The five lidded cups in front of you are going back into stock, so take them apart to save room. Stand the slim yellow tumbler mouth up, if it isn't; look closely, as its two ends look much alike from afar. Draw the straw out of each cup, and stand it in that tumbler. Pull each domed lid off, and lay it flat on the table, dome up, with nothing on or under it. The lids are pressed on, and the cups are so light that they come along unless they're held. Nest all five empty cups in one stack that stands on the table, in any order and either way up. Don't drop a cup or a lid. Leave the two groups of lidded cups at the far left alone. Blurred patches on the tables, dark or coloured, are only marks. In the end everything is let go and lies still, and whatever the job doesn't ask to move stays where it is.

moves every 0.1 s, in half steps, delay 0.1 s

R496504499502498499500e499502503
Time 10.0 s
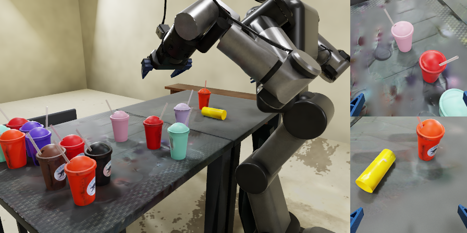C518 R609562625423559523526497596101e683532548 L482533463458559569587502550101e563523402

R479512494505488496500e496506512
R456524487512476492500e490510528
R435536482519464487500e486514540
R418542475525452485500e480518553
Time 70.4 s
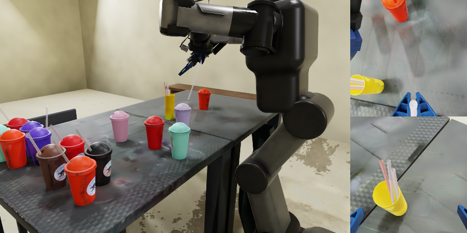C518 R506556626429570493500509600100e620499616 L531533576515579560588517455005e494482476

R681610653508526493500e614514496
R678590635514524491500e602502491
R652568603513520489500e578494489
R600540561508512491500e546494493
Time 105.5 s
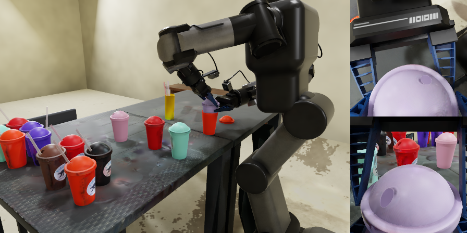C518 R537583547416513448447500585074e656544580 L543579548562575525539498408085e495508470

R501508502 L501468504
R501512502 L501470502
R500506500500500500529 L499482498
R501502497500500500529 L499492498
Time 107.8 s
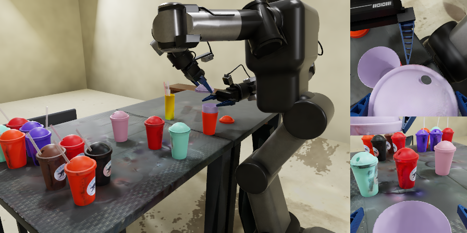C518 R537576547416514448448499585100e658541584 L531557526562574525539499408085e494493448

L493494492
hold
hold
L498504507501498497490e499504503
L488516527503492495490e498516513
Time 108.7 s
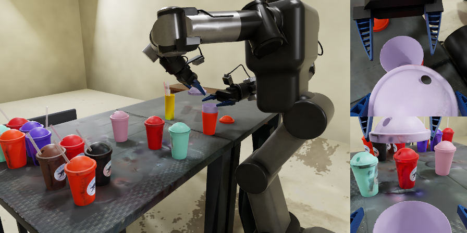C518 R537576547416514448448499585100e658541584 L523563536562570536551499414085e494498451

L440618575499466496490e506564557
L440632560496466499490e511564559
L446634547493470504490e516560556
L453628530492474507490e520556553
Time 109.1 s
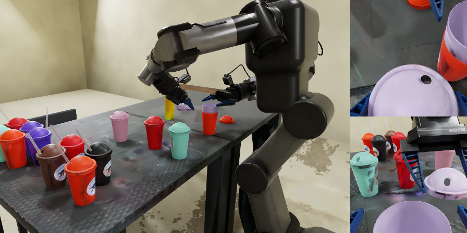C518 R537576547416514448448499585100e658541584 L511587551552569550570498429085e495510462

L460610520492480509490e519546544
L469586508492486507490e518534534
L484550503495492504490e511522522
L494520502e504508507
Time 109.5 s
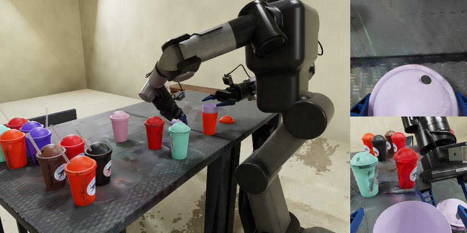C518 R537576547416514448448499585100e658541584 L504607555542574552579498439085e498518470

L498506501
hold
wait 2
L500514500
L500524500
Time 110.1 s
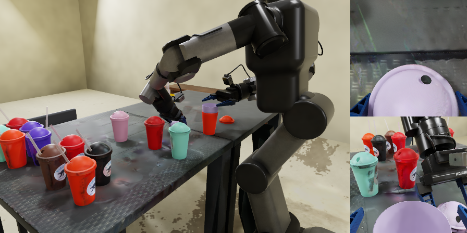C518 R537576547416514448448499585100e658541584 L503609555541574553579499439085e499520471

L502530499
L502530499
L502518499
L502506499500500500517
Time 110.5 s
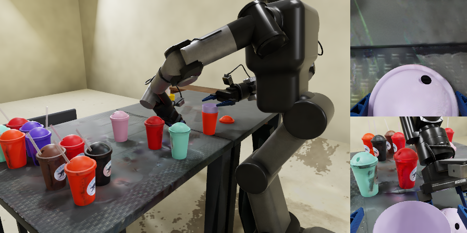C518 R537576547416514448448499585100e658541584 L503614555541575553579499439085e501523473

L500498500500500500517
L500500500500500500515
hold
hold
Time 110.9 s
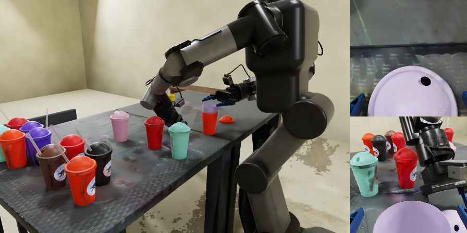C518 R537576547416514448448499585100e658541584 L503615555541574553579499439100e501523473

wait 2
L499468498
L499436498
L494406502
L498394501
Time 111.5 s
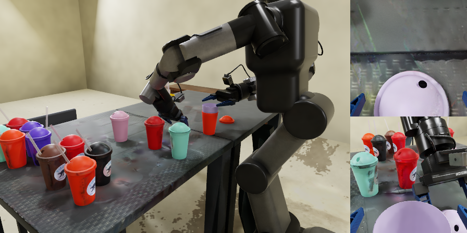C518 R537576547416514448448499585100e658541584 L503606555542574553580498440100e498517469

L498388501
L498388501
L498406501
L498424501
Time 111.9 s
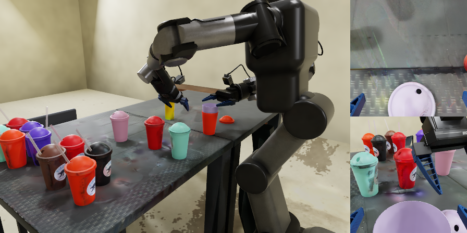C518 R537576547416514448448499585100e658541584 L503584555541574553580498440100e494504463

L500460500
L498486501
L502500499
hold
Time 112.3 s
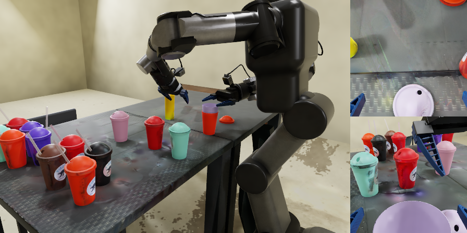C518 R537576547416514448448499585100e658541584 L503577555541574553579499439100e493499461

L497500491e500498494
L489504466e501490477
L479510429496498501500e501482453
L472514396494498500500e505474431
L470510373496496499500e510464417
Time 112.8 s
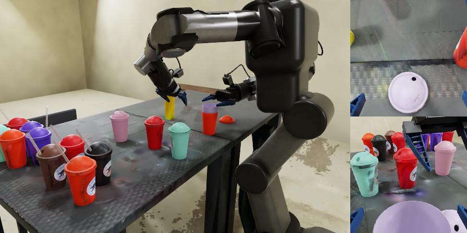C518 R537576547416514448448499585100e658541584 L500578545541575552579499439100e493496455

L475508355496494499500e521454405
L482502344495492497500e530448401
L491494341497488497500e541444402
L501486344499486498500e553438405
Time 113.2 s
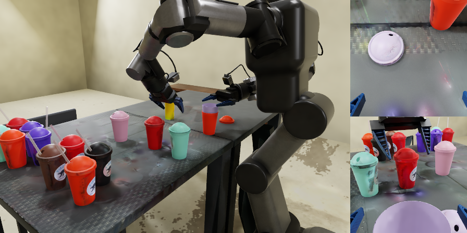C518 R537576547416514448448499585100e658541584 L496578516539576552581498442100e498487437

L509480356499484498500e558438415
L513476375499484498500e561442429
L518474395502484499500e559446443
L518476416503484501500e555452456
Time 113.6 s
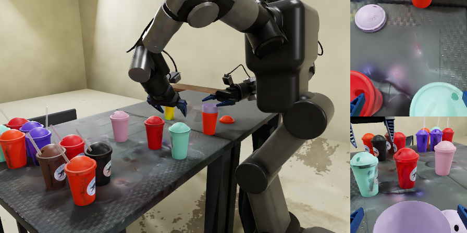C518 R537576547416514448448499585100e658541584 L497573489534575557587498450100e509475420

L515482438501488502500e543464471
L509490463500492500500e526480483
L504496486e510494492
hold
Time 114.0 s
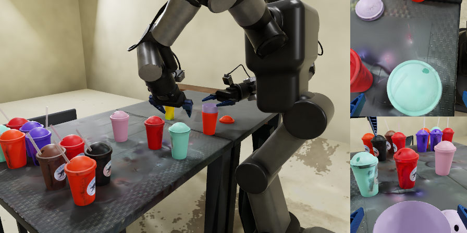C518 R537576547416514448448499585100e658541584 L500570478529575560590499457100e517469415

hold
hold
hold
L503510503
L504522507
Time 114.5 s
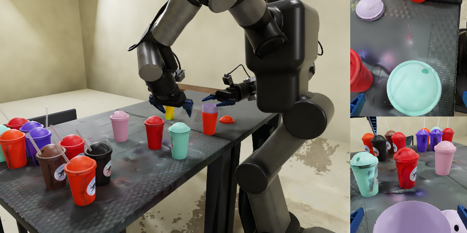C518 R537576547416514448448499585100e658541584 L500570478529575560590499457100e517469415

L506530511
L508530510
L505530509
L504530507
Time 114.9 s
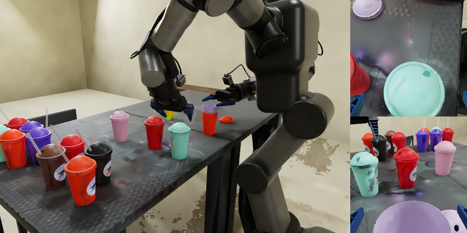C518 R537576547416514448448499585100e658541584 L501575480529574560590499457100e514471416

L504526505
L504526507
L505528509
L505530509
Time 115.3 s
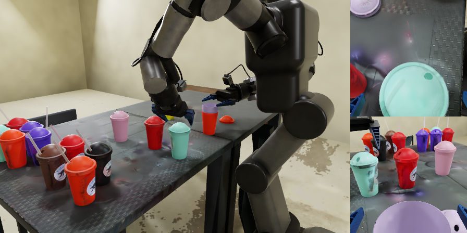C518 R537576547416514448448499585100e658541584 L502580482529574560590499457100e512474417

L504530507
L504530507
L506530506
L504526507
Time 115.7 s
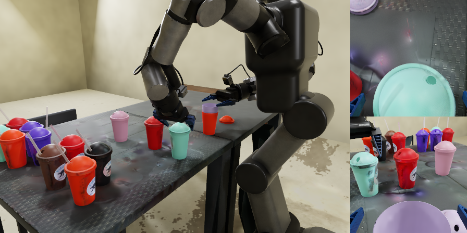C518 R537576547416514448448499585100e658541584 L503586484530574560590499457100e509477419

L503516503500500500460
L500506500500500500460
L499504498500500500460
L497502499500500500460
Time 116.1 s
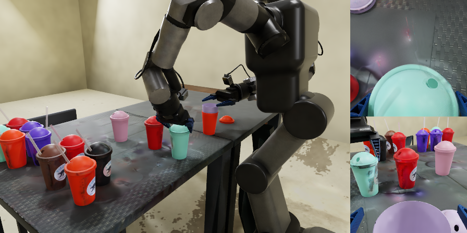C518 R537576547416514448448499585100e658541584 L503588485530574560590499457085e508479420

L497502499498500501460
L500504500498500501460
L500474500
L500444500
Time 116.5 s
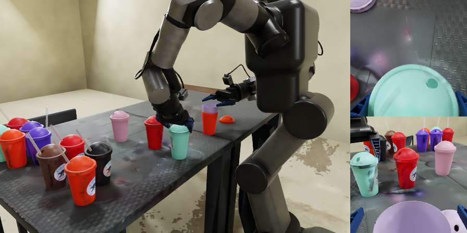C518 R537576547416514448448499585100e658541584 L503588484530575560590499457085e509478419

L498414501
L497400503
L495412504
L497430503
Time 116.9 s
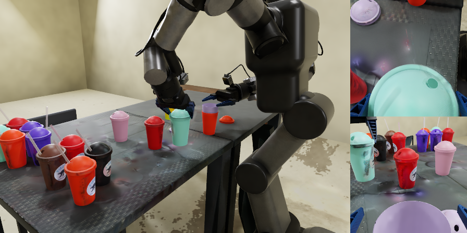C518 R537576547416514448448499585100e658541584 L503572484530575559590498457085e515470415

L499462503
L499486503
hold
hold
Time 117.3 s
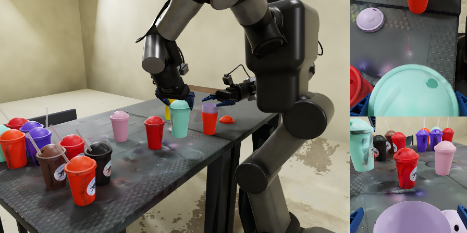C518 R537576547416514448448499585100e658541584 L503565484530575560590499457084e519467414

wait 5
L502498512502502499490e495504504
L507492546505506496490e479514513
L516480592508514493490e457526529
L528468630510524492490e440534547
L543454654511530494490e430534569
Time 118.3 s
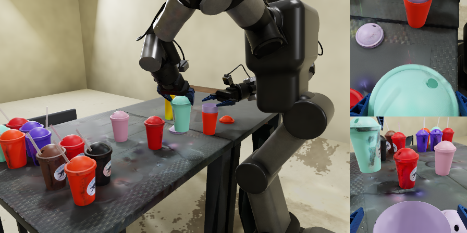C518 R537576547416514448448499585100e658541584 L506562497536571560587497451084e513470418

L561440663509536497490e427522592
L578430659504538499490e433510611
L593426646501538504490e445496621
L601428627501538508490e461482625
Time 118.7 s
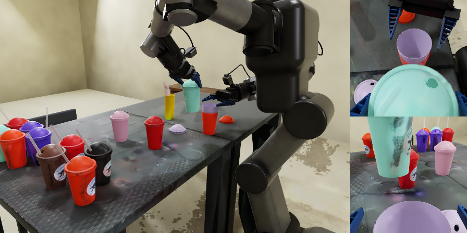C518 R537576547416514448448499585100e658541584 L519550528552568552573496432084e500474436

L601436601497534511490e478474619
L590450575496528512490e492470604
L572464552497522511490e501472580
L543480528498512507490e504482549
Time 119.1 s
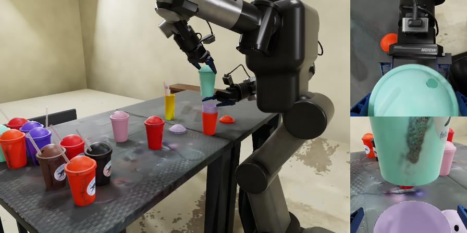C518 R537576547416514448448499585100e658541584 L538539547557573538557498418084e496469457

L516492511499506503490e503492520
L503500503
hold
hold
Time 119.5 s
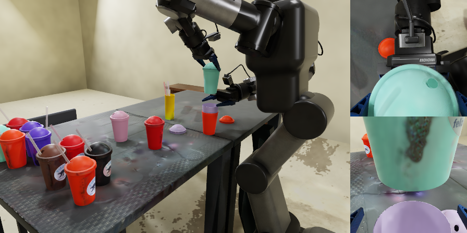C518 R537576547416514448448499585100e658541584 L542537549557575535554499416084e496467463

hold
L502512499
R498500501 L500524500
R497500499 L500532500
R497502499 L502532499
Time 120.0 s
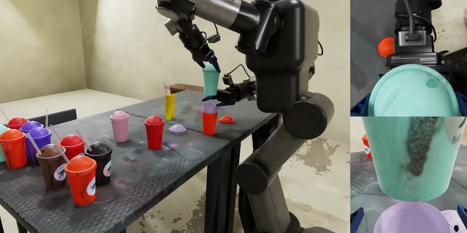C518 R536576547416514448447499585100e658541584 L542540549557574535554499416084e496468463

R497502499 L502532499
R496502499 L501532497
R496500499 L501532497
R496502499 L501530497
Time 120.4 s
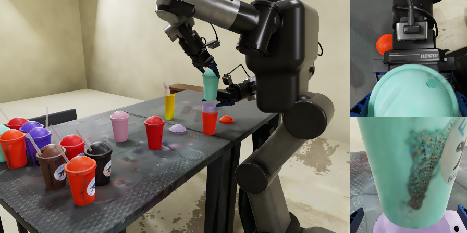C518 R536576547416514448447499585100e658541584 L542546549557574535554499416084e495471464

L502530499
L502530499
L499532498
L499532498
